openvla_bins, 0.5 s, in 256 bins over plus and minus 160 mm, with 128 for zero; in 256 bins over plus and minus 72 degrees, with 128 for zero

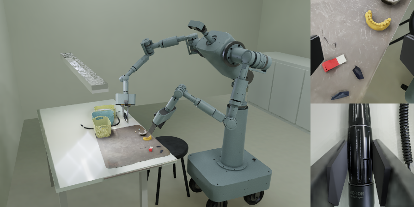R -236 98 2202, 0 100 -9, -97 -2 -23, 25. L 1 158 1751, -43 70 58, 58 -28 77, 87. Camera 866, 0 -94 -34

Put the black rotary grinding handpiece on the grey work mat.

127 128 127 128 128 128 40 138 130 113 126 128 127 254
